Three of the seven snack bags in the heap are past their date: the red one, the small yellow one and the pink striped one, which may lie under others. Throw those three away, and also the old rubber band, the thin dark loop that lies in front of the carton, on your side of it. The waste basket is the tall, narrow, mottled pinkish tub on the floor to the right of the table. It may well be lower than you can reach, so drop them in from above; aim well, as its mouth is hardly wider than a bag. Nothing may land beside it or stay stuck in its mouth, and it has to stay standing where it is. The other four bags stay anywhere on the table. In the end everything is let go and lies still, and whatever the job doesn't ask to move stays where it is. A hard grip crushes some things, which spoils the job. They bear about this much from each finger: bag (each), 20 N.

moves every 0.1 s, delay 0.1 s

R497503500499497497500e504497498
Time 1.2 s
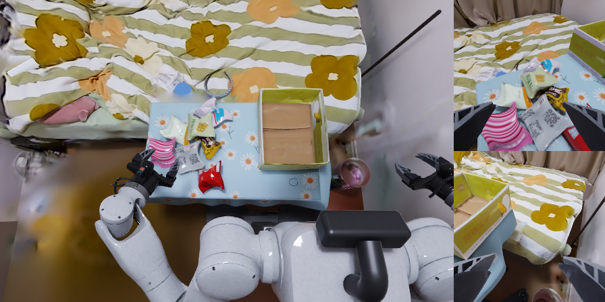C576 R650712293469559575592500538079e623687184 L449710298530559575591505460079e474685185

R487511499497487489500e516487493
R472522496495474481500e530474489
R456533489494464477500e540462488
R442540476494457479500e544455491
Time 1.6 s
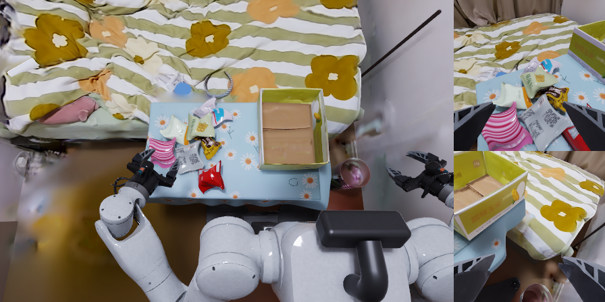C576 R642717293464568564578483561079e630680182 L449710298530559575591505460079e474685185

R432542461493453485500e543453497
R432538450493456492500e539456504
R443528449494464497500e530464506
R464517461495477500500e518478505
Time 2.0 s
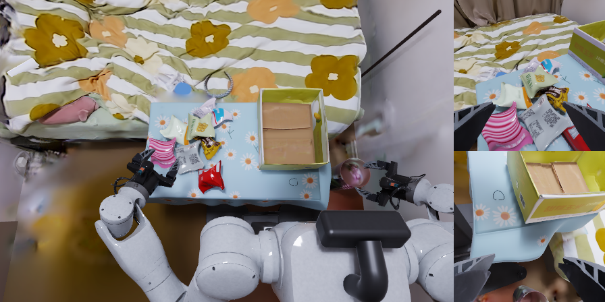C576 R617732278448580532523477595079e646664181 L449710298530559575591505460079e474685185

R485507482497491501500e507491503
R497502496
hold
hold
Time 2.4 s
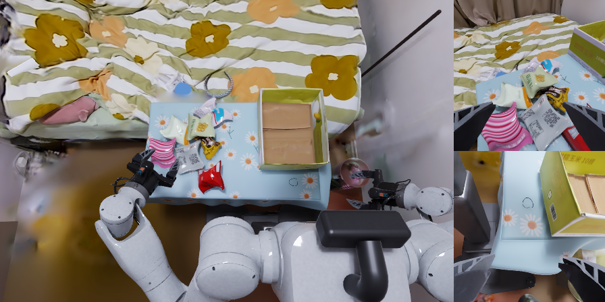C576 R610735271444580522510481598079e650659182 L449710298530559575591505460079e474685185

hold
R498501499e499500500
R494502500500499500500e499503501
R489504501501497501500e499507503
R483505502501495501500e499512506
R479507502501493501500e499515509
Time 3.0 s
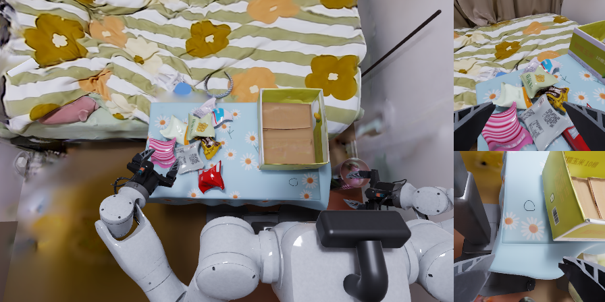C576 R607736271443580520507480598079e649661184 L449710298530559575591505460079e474685185

R473507504502492502500e499518511
R468508504502490502500e499520514
R465509504503488502500e499522517
R462508504504486501500e499523520
